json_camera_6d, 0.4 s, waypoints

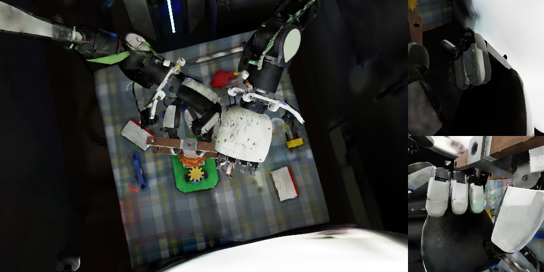R -32 30 960, -7 86 50, -99 -10 4, 32, tips 38 105 72, 40 47 78, 22 77 8, 37 76 -6, 51 75 -20. L 41 18 882, -64 17 75, -5 96 -26, 20, tips 45 -92 67, 42 -45 68, 27 -70 9, 41 -69 -5, 55 -66 -17. Camera 1104, 0 -20 -98
{"right": {"position": [-0.032, 0.030, 0.960], "rotation": [-0.079, 0.494, -0.866, -0.995, -0.097, 0.035], "gripper": 0.032, "thumb": [0.038, 0.105, 0.072], "index": [0.040, 0.047, 0.078], "middle": [0.022, 0.077, 0.008], "ring": [0.037, 0.076, -0.006], "little": [0.051, 0.075, -0.020]}, "left": {"position": [0.041, 0.018, 0.882], "rotation": [0.763, 0.210, 0.611, -0.054, 0.963, -0.263], "gripper": 0.020, "thumb": [0.045, -0.092, 0.067], "index": [0.042, -0.045, 0.068], "middle": [0.027, -0.070, 0.009], "ring": [0.041, -0.069, -0.005], "little": [0.055, -0.066, -0.017]}}

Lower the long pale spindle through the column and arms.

{"right": {"position": [-0.032, 0.030, 0.960], "rotation": [-0.084, 0.489, -0.868, -0.994, -0.102, 0.039], "gripper": 0.042, "thumb": [0.038, 0.106, 0.073], "index": [0.040, 0.047, 0.078], "middle": [0.022, 0.077, 0.008], "ring": [0.037, 0.076, -0.006], "little": [0.051, 0.075, -0.020]}, "left": {"position": [0.043, 0.019, 0.884], "rotation": [0.763, 0.204, 0.614, -0.049, 0.965, -0.259], "gripper": 0.027, "thumb": [0.045, -0.092, 0.067], "index": [0.042, -0.044, 0.068], "middle": [0.027, -0.070, 0.009], "ring": [0.041, -0.069, -0.005], "little": [0.055, -0.066, -0.017]}}
